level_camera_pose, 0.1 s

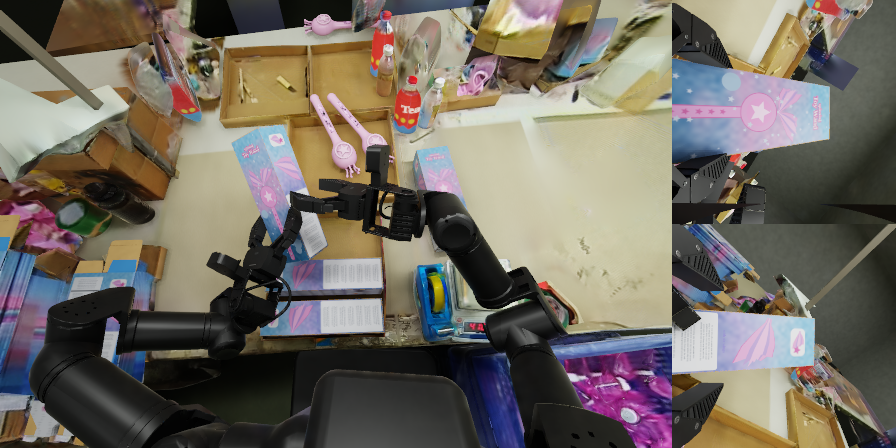R -131 610 329, -88 28 38, 47 64 61, 107. L -186 657 304, 15 15 98, 83 -55 -5, 95. Camera 909, -7 93 36, 100 8 0
R467652332412528538547564561107 L453664326515515598583445495095

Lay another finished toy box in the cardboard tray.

R467653333412528539547563561108 L454663326516513598583445494064
